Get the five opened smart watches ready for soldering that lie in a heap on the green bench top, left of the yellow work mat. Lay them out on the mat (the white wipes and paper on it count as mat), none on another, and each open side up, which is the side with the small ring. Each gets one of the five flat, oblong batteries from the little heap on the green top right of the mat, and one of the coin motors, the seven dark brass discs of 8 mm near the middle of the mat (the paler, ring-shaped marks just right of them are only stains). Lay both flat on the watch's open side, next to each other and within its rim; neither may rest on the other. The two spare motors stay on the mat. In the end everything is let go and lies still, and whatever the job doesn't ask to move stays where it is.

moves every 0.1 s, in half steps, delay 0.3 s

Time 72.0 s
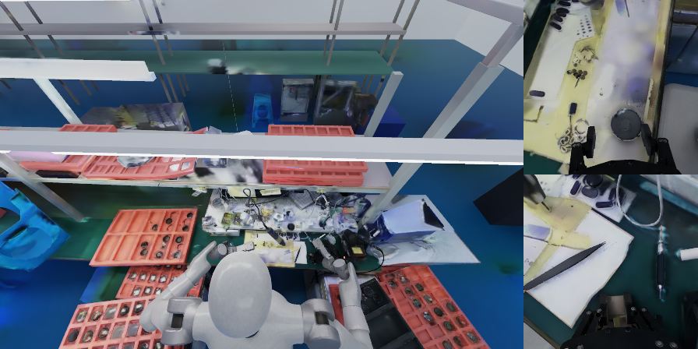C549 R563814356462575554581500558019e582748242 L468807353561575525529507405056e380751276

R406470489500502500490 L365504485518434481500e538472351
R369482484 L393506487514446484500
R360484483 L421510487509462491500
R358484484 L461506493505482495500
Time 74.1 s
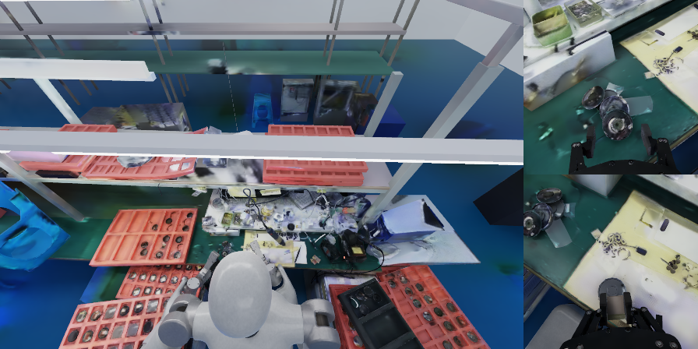C549 R477802349464575555583500555019e539766243 L428806353536553577585515450056e382743232

R495526509 L505524509
R499512504 L503512504
R498502502502502502516e513500506 L502506500500500502476
R500500502502502502516e515500506 L502504500500500502476
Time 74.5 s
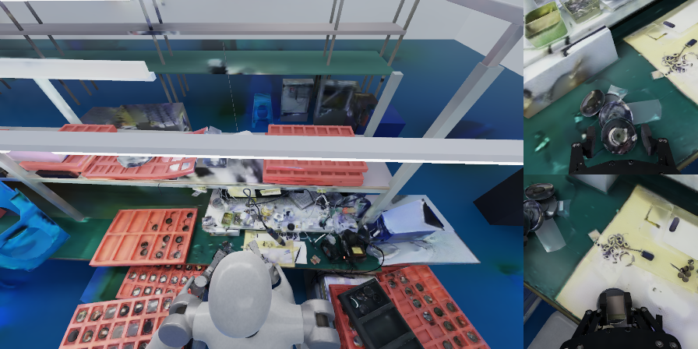C549 R474811352464575556584500555019e537766245 L431811358531553579585522452056e385748236

R502500500502498498513 L502502498500500500483
L502502498500500500490
L502504498500500500490
L502502498500500500490
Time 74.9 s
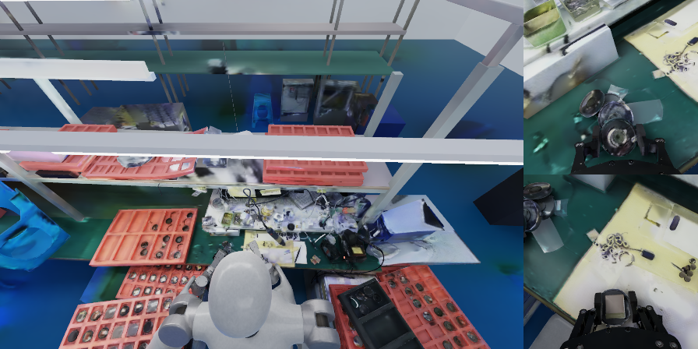C549 R474811352464574556584500554033e538766246 L431812358531553579585522452044e385749236

hold
hold
hold
R506482501
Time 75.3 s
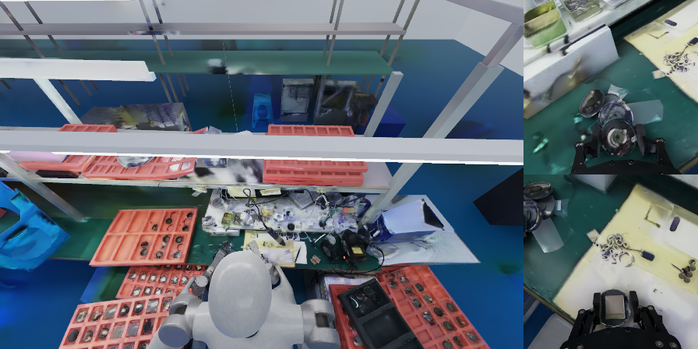C549 R474811352464574556584500555034e539766246 L431812358531553579585522452043e385749236

R512464498
R552468497502500500500 L501480496
R590482491503498495500 L503458493
R623496487505498491500 L536446497494512503490
R629496484505498493500 L570452494487522506490
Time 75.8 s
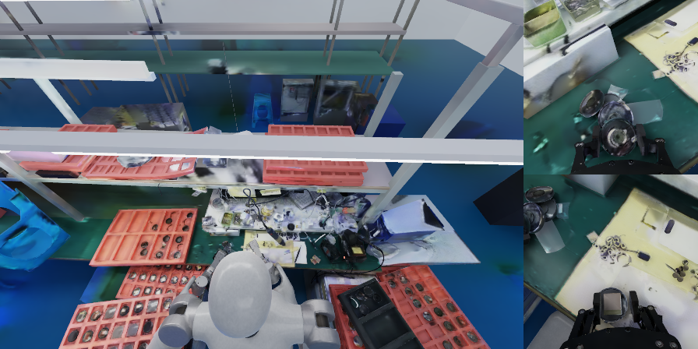C549 R476807352463574556584500555034e541766246 L431812358531553579585522452043e385748237

R635500483503498492500 L608468493481534507490
R631502482503498492500 L626486492477540507490
R631500482503496492500 L631492496475540510490e513548609
R632502479503496492500 L631492496477540509490e529548623
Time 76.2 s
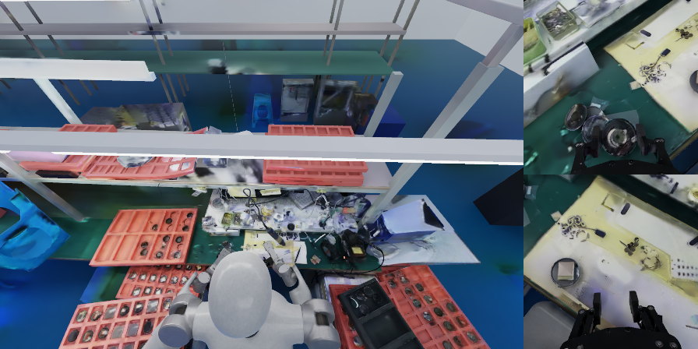C549 R499805350465573558583495556034e557761240 L441805355537561570579519441043e383748240

R635502481503498490500 L635494497477540507490
R632504477503498492500 L631500498477540507490
R632506477503498492500 L602498504485530506490
R634510477501498490500 L572498506491520505490
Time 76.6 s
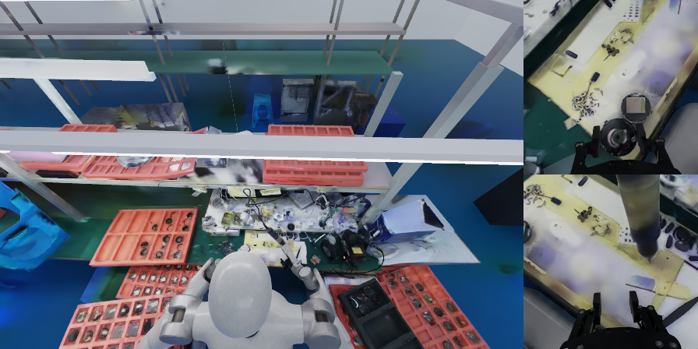C549 R524803348467573560581490558034e572751232 L468807350549576543557509418043e386756261

R630510478501498492500 L535498505494510503490
R628510480501498492500 L511494509
R600510482501500494500 L499498506
R573508486e503486492
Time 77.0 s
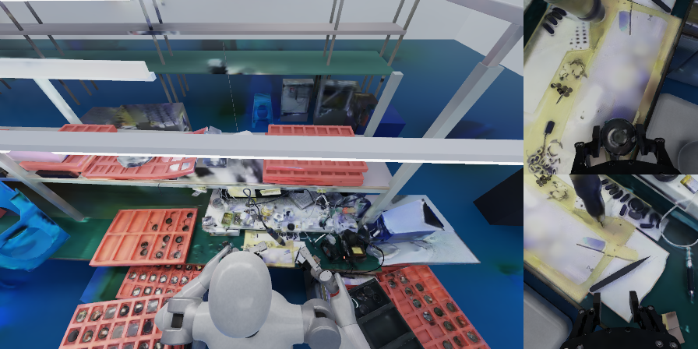C549 R549803345469572562579484559034e580740226 L486807349552582523540500408043e393760281

R535506491
R516504496 L500498502
L500498502
hold
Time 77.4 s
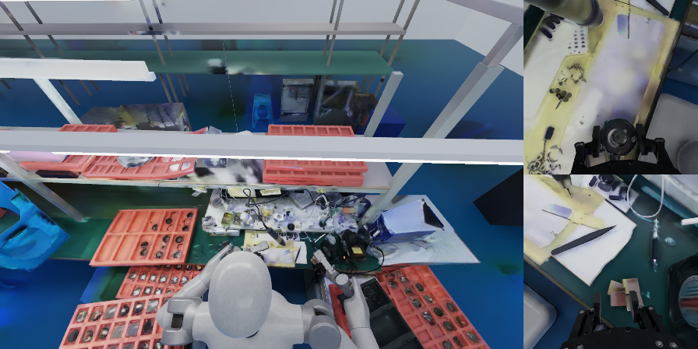C549 R567804342470572562578481559034e583735223 L487807349552582523540500408043e394759283

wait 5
R494516515513496508500 L507512505499514504490
R486532530525494519500 L515524508497528508490
R490544528521496517500 L510534513499526510490
R495540525514498512500 L504536512499518510490
R500524516507500505500 L503524504499510506490
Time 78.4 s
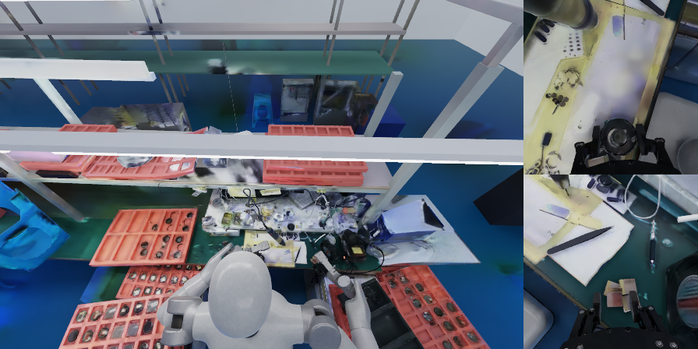C549 R567806344466567566578480560034e582736224 L489808349553583518533499406043e394759286

R501510508 L502508502
R499502504500500500476 L500504500500500500514
R498502502500500500476 L500504498500500500514
R498500502500500500483 L500502498500500500511
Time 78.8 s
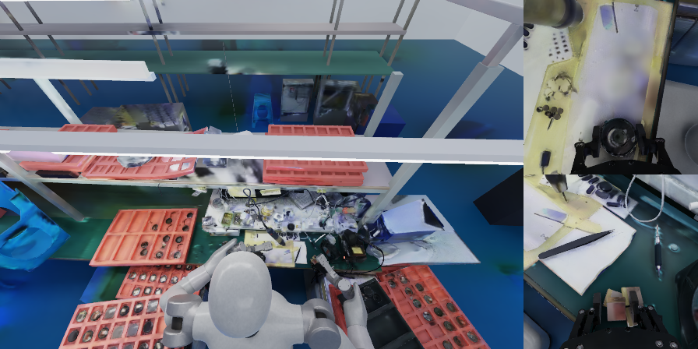C549 R566813347461559571578481559034e579742227 L490814351550586512523500403043e395756294

R500500502500500500492
R500500502500500500492
R498500502500500500492
hold
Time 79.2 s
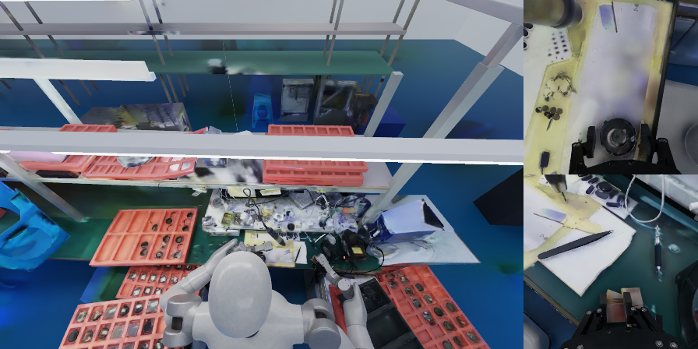C549 R566813347461559571578481559019e579742227 L490814351550586512523500403056e395756294

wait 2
L494480501
L488460502502498500500
R500480498 L437462511511480490500
R497462496 L391474513520462481500
R463458497498502500490 L365494505522454481500
R427466498492504501490 L375498500523454479500
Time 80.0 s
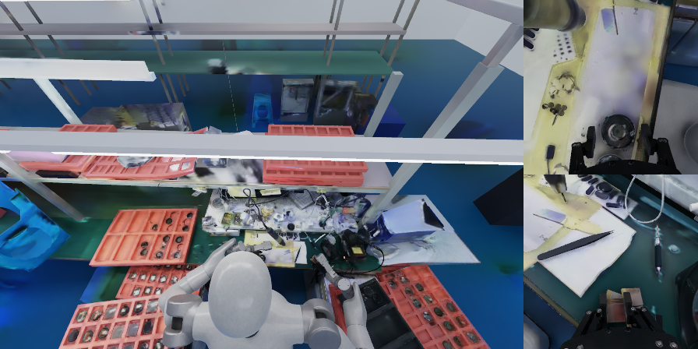C549 R566812348461559571578481559019e579742227 L487809352551584516526502403056e392755291

R391474499490506503490 L371500500523452479500e475474338
R375480501490506503490 L365502499521452479500e493468350
R369484502489506506490 L365504499519452479500
R374482506491506505490 L365506501519452479500
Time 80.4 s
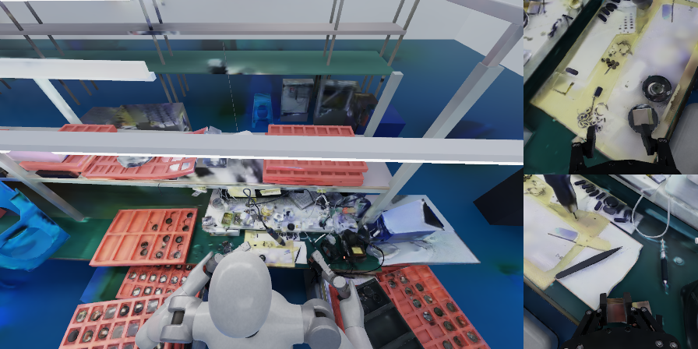C549 R557806347463562569580483558019e578741225 L463805356554570547555513418056e381753263

R374482508491506505500 L393510501514462484500
R370482508491508505500 L421512499510474488500
R370480512491508505500e426560533 L462506499505488495500
R500500500500500500500 L500500500500500500500
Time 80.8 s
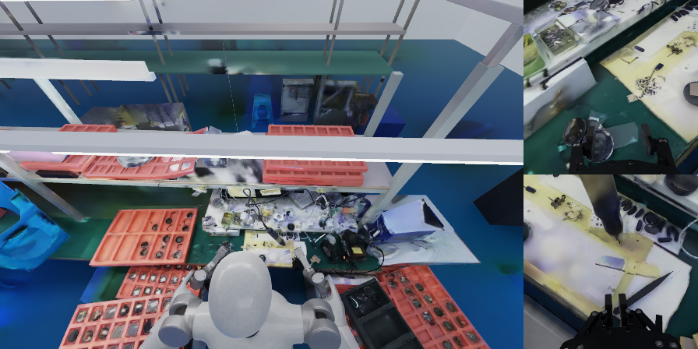C549 R533805347466568565583490555008e572747226 L438804358543552573580515442056e381747239

R500500500500500500500 L500500500500500500500
R503516490493504493500 L496502499
R468494501 L493506497
R499494506
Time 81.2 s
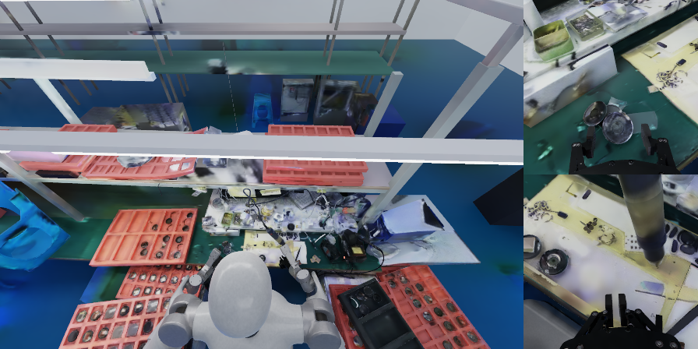C549 R519804347467571563585493552007e564754229 L431804358539548578585514449056e383746235

R500496502
hold
hold
hold
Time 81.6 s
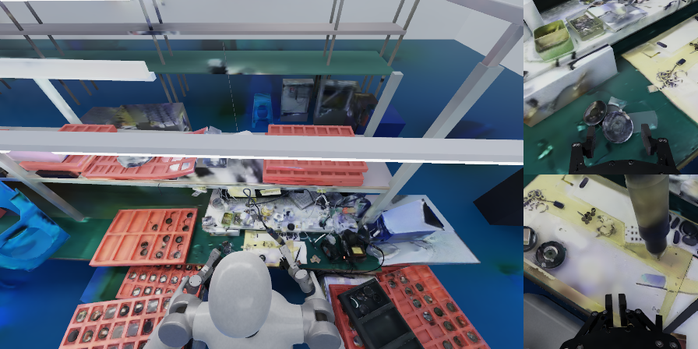C549 R517804346468572561585494552007e564754230 L431805358539548579585514449056e384746235

hold
R528496496496506501500 L508516515497496508500
R553494492490512499500 L516532530494494517500
R595496485479520497528 L523532531498496514500
R623494481473524496528 L514530524499498508500
R609494487479522495520 L508524511
R581496491485516496500 L505512505
R538498495492508499500 L504504501500502500476
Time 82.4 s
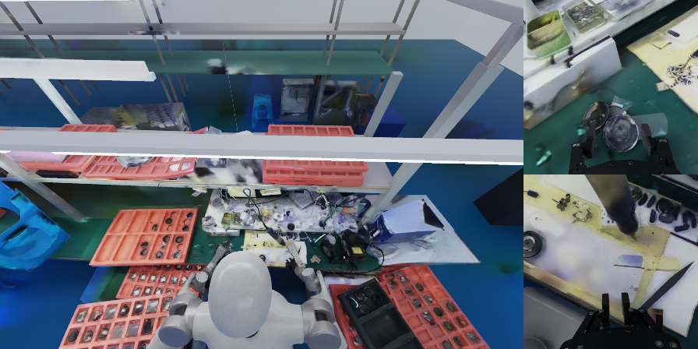C549 R531804344475579556590498543023e564753229 L432810362531553579585521452056e386751239

R516500500 L502500500500502500476
L502500500500502500484
L502500500500500500488
L502500500500500500488
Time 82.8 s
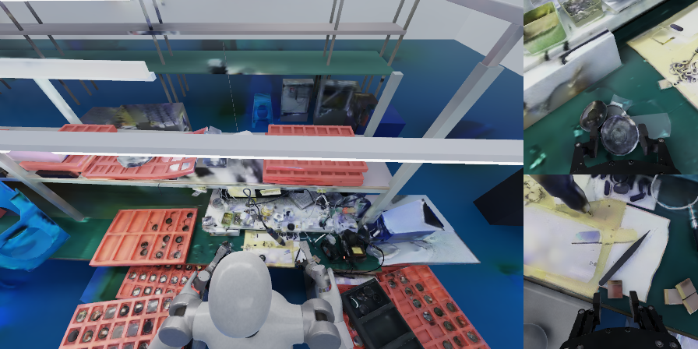C549 R544803342482584551594500534034e567752230 L433813363531554578585521452048e387752241

L502498500500500500488
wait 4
L502480498
L503458495
L533452491496510503490
L565458487489518506490
L604474481483526506490
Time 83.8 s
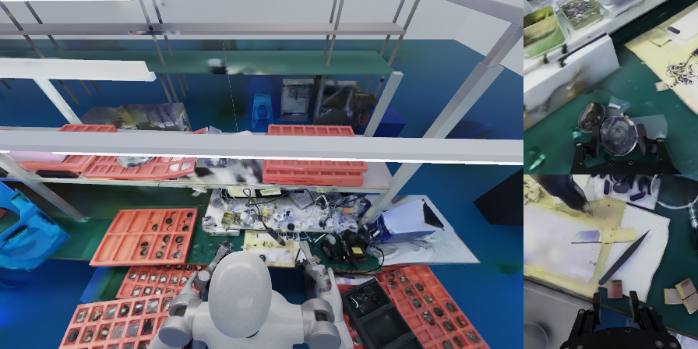C549 R544803342482584550594500534034e567752230 L434810363531554578585521452046e387752241

L626486480481532507490
L633494481481534507490
L631496484481532507490e534540586
L631496482480532505490e544538595
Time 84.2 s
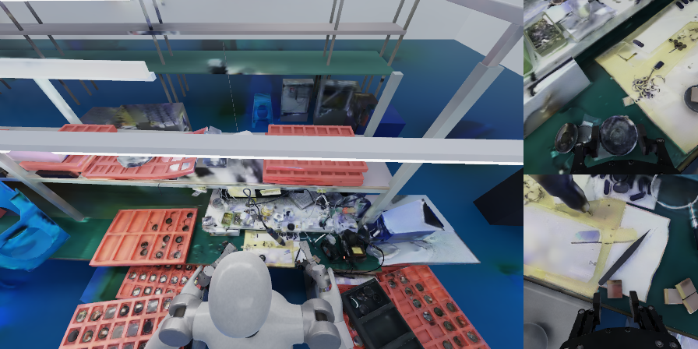C549 R544803342482584550594500534034e567752230 L449805359539564567577518438046e386753246

L633498481480534505490
L627502484481534507490
Re512494500 L629504484481532507490
Re512492500 L600502490487524506490
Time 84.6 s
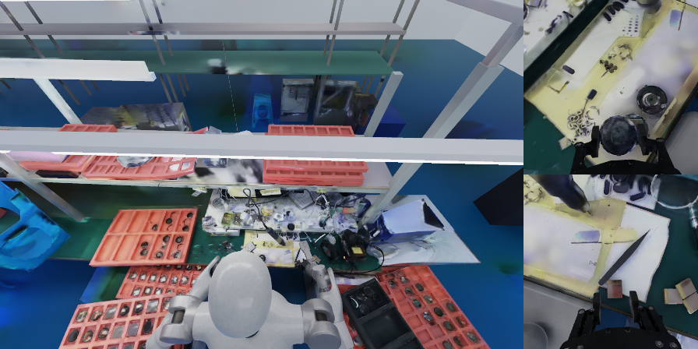C549 R544803342482584550594500534034e567752230 L475806353549575545559510420046e392760264

L572500494492518503490
L534502499496508503490
L512500502
hold
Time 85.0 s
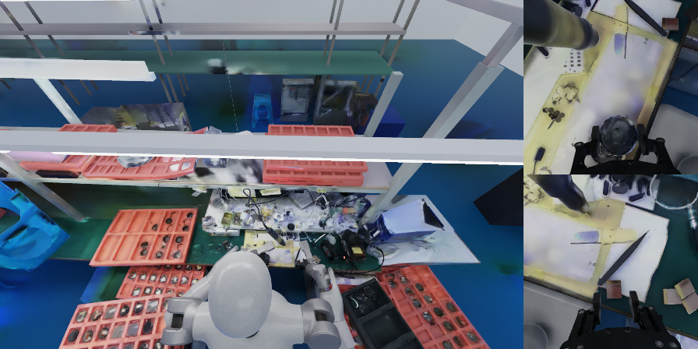C549 R545803342482584551594500534034e569752230 L497807349552581525542501409046e402763283

hold
hold
hold
R497522510513502504500 L507512505502514498490
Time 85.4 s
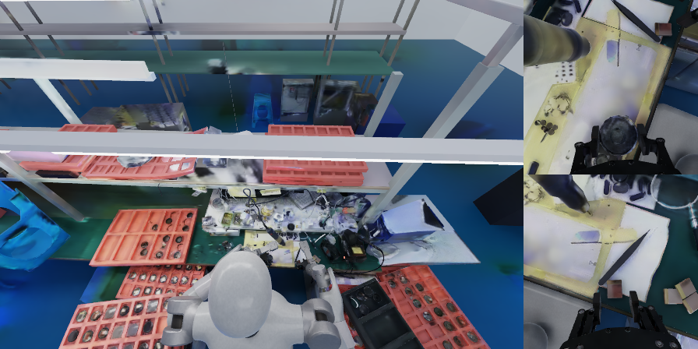C549 R544803342482584550594500534034e569752230 L500807349552582523540500408046e404763286

R497546519526504511500 L513524508502528498490
R496560503518506510500 L506534511502524500490
R499556496509504505500 L505534509502518500490
R498532498 L502524502500510500490
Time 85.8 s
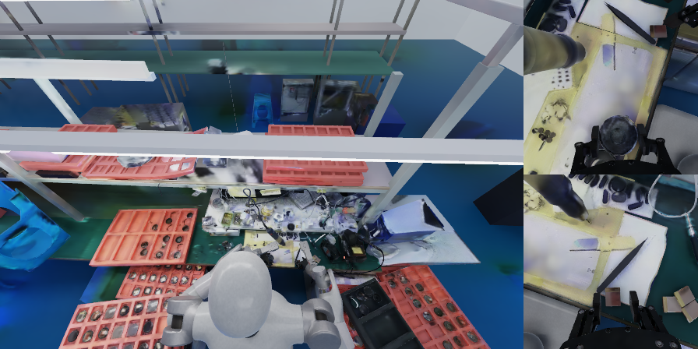C549 R544805345480580557594499534034e567751229 L502808349555581520533500406046e404762288

R500516498 L496512503
R500504500500502500476 L498504500500500500514
R500500500500502500476 L498502500500500500512
R498500500500500502483 L498502498500500500509
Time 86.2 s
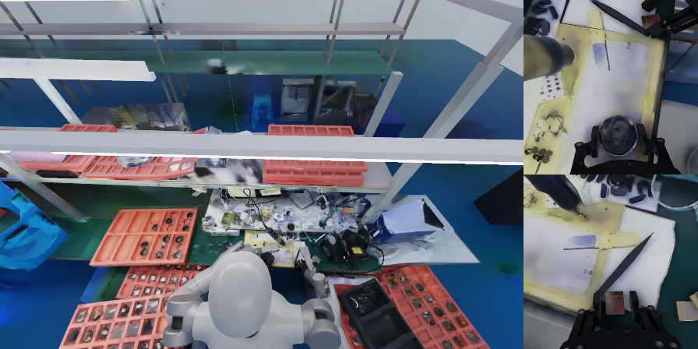C549 R544813345479575563595500532034e563751224 L503814351557581514523501403046e403759293

R498500502500500500492
R500500502500500500492
R500498500500500500492
hold
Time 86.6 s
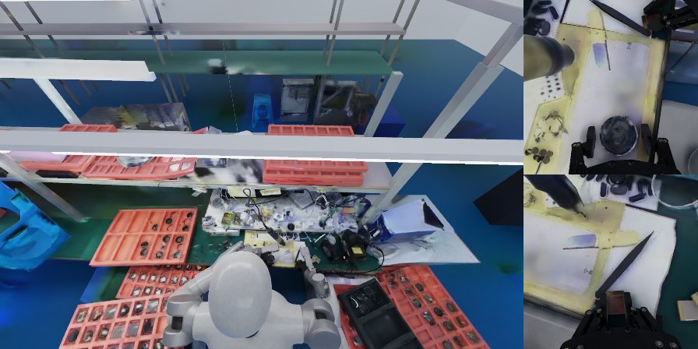C549 R544814345479575563595501532019e562751224 L503814351557581514523501403056e402759293

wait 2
L494482503
L488464504500498500500
R500480500 L452464519494476499500
R498462500 L415474530489456495500
R454458502 L389486532487444496500
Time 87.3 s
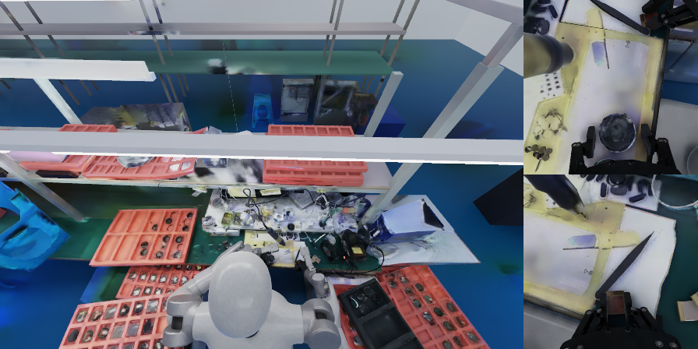C549 R544814345479575563595500532019e562751224 L502812350557581514523501403056e401759292

R409464503500496500490 L383488531485442496500
R380470505502494502490 L381490531485442494500
R382474509504494501490 L381490533485442494500
R376480507503494504490 L383490533485442494500
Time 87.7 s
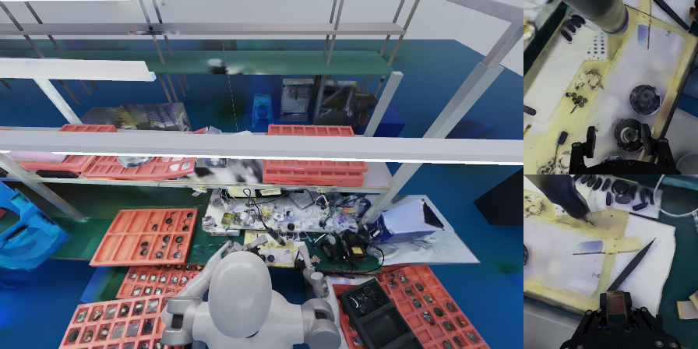C549 R538808345479576562595500532019e561752224 L485807356553581526551494414056e397761283

R374480508500494502490 L384490535487442494500
R372480508500494502490 L364492537486438498500
R372478508503494504490 L352492539484432498500e462480487
R400488506502494502490 L352492539483432496500e484492488
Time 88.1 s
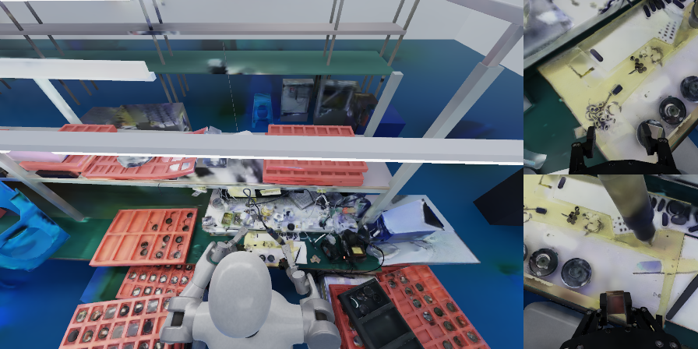C549 R515804345477576561594500535019e552757227 L463805363545582536579483441056e396762271

R428494504 L360494538483436496500
R466498505 L399498528490454497500
R486500502 L442498518493470497500
L473500508495486497500e493496505
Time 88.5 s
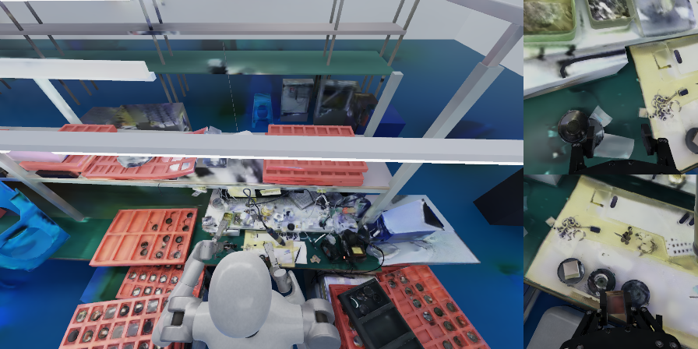C549 R494801346474575561592500539019e542762232 L437804370529585543596477482056e390760270

L493498505e484492504
hold
hold
hold
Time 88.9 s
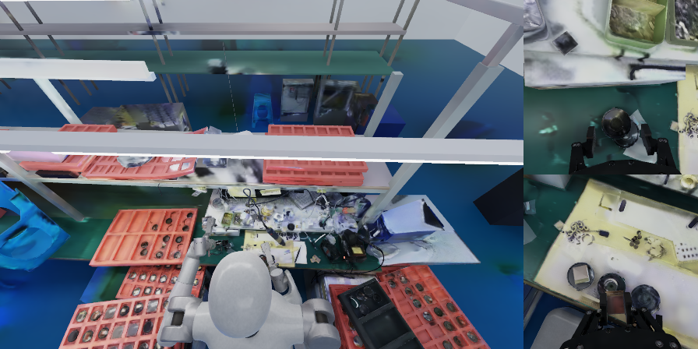C549 R491801346474575561592501539019e540762233 L426803373522587544597475501056e393761270

hold
R492520513509500505490 L507522507498500502500
R486540528518500510490 L512542514499502506500
R493556519511500507490 L514546512e475484522
R495554511507500503490 L513542506e468480519
R497532505e521502507 L502528502
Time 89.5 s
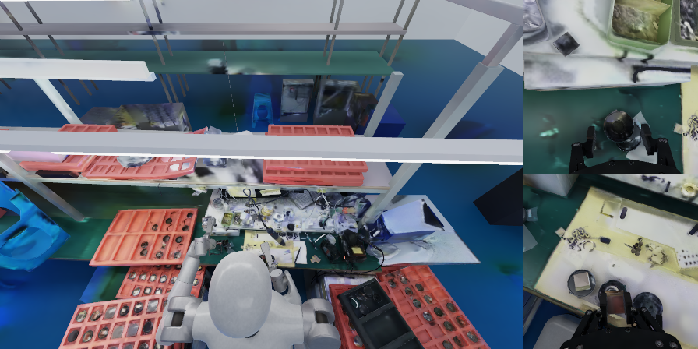C549 R489803349472570565592501539019e540762233 L427806374521587544597477501056e391760271

R502514500e523502509 L502514498
R502502502502498500516 L500502500498500502476e483488508
R500500502502498500516 L500500500498500502476e483488508
R500502500500498500513 L498500502500500502484
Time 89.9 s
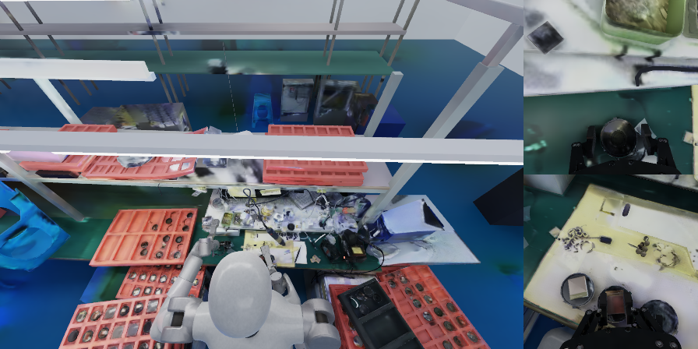C549 R488811351470567568592502539019e542762233 L429813375520588543597478500056e387758274

L500500500500500500489
L500500500500500500489
L500500500500500498489
hold
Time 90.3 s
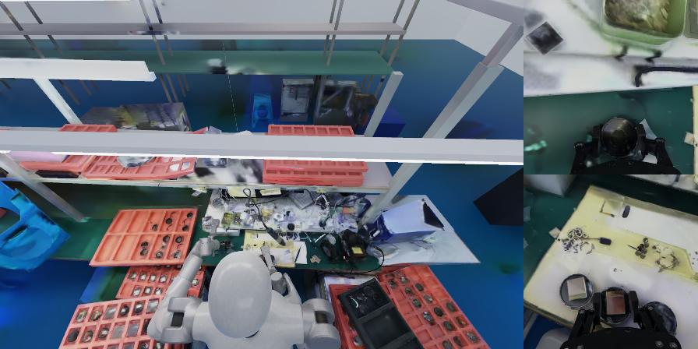C549 R488811351470566569592501539034e543762234 L429813375519588543598479500044e386756275

hold
hold
R508482499
R514464500
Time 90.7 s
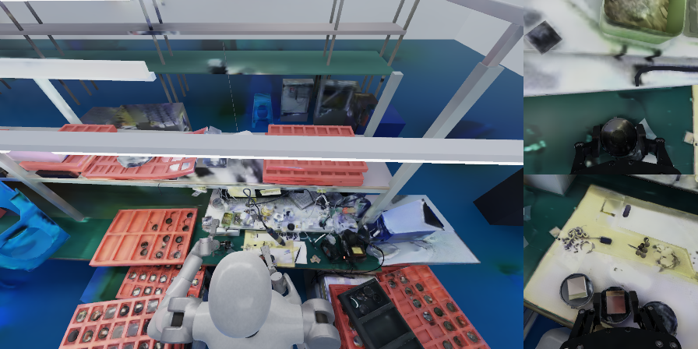C549 R488811351469566568592501540034e544762234 L429813375520588543598478500044e385756275

R555466500500502500509 L502478500
R593480499500502500509 L504456499e478482513
R623492497498502498506 L553460488508516501490e473480510
R629494496 L591480475517530506490
R633496497 L629494458516538502490
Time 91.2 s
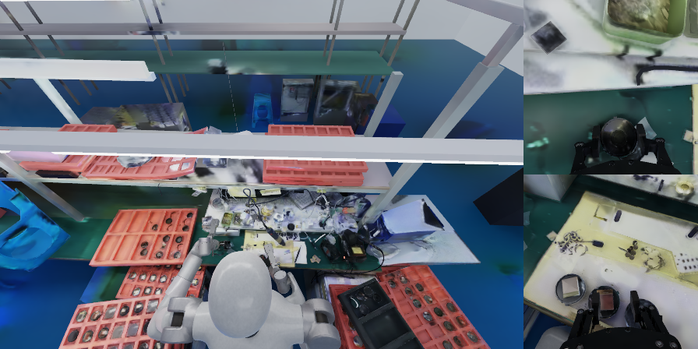C549 R495806351469566568592502539039e548761233 L429811375520588542597478501044e385756275

R633498495499500496500 L637496452516538502490
R633498495497500496500 L641498452516540500490
R633500497 L641498454516540500490e517508522
R635502497497502496500 L637498456516538502490
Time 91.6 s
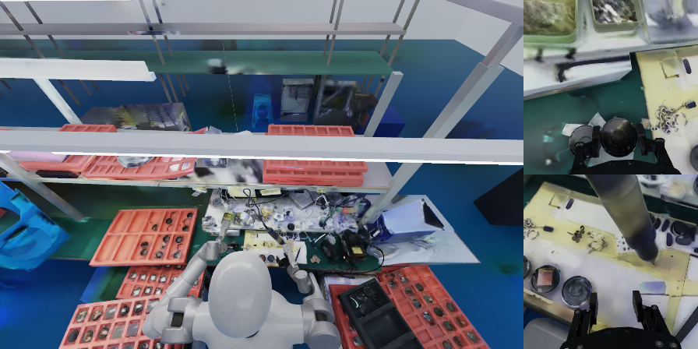C549 R520805351469567567592503539042e561755229 L447807370526584547596481480044e383754276

R635504495 L641496454518540501490
R631504496495502497500 L643496454518540499490
R626506494 L639500454516540502490
R599504498 L637500454516538502490
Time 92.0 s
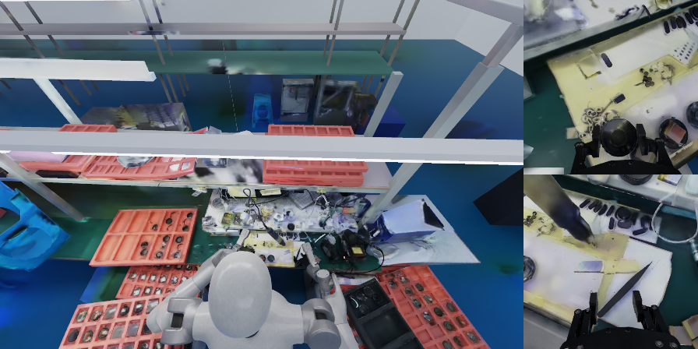C549 R545804351469568567592504539042e571748227 L473806361538579548587487453044e388757280

R572506498 L635500455516538502490e562516536
R534504497 L606502465514530500490
R514502498 L579502473510522501490
L538502486504510501490
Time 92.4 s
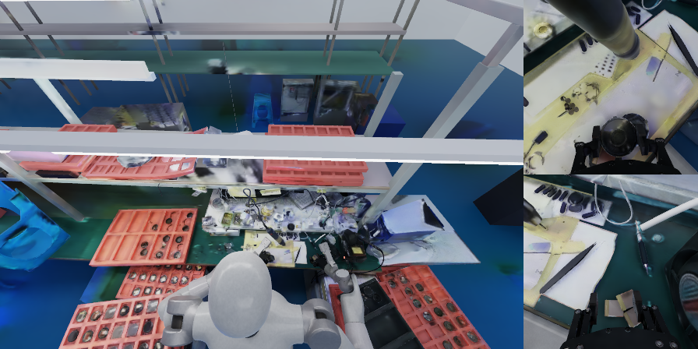C549 R567805350471570566592503538042e578743228 L500807353550573546571496430044e396759287

L517498494
hold
hold
hold
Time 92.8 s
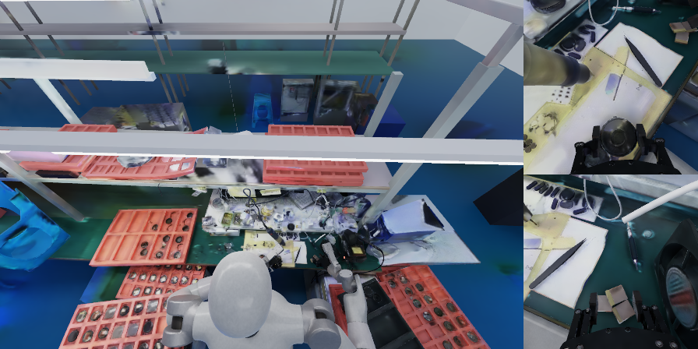C549 R570805350471570565593503538042e580742229 L513807349555571544562500422044e403760292

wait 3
R499498504489496495495 L500500500500516502490
R497498507480492489495 L498502502500532502490
R492492517467486480500 L494510515503546506490
R491494521454482474500 L501518518503554508490
R491506538473486480500 L505528522503532506490
R494526545492494489500 L507538521503508504490
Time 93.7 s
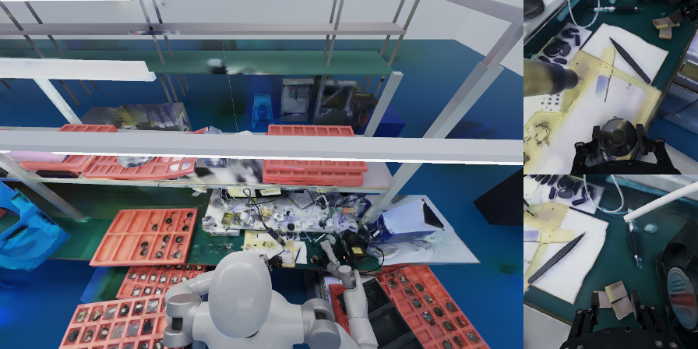C549 R570807349473579555591504540038e584741234 L515807347562572533548499412044e401757298

R491540525 L510530503
R494534515 L504514499e507510493
R497520508 L500504498500500500514
R496512503 L500500498500500500514
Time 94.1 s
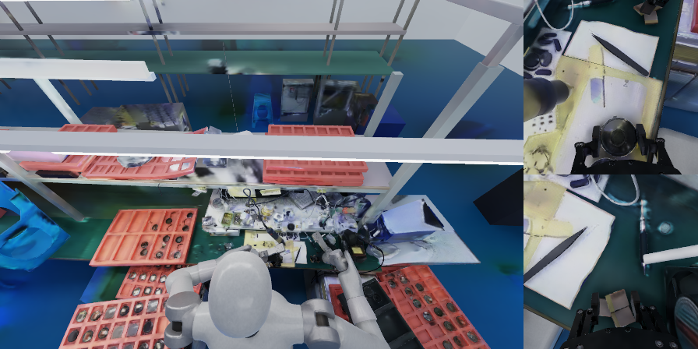C549 R568811354478590538589502546038e591740249 L516813350564573522531501405044e401750308

R498504502500500500473 L500498500500500500511
R498502500500500500473
R498500502500500500481
R498500500500498500487
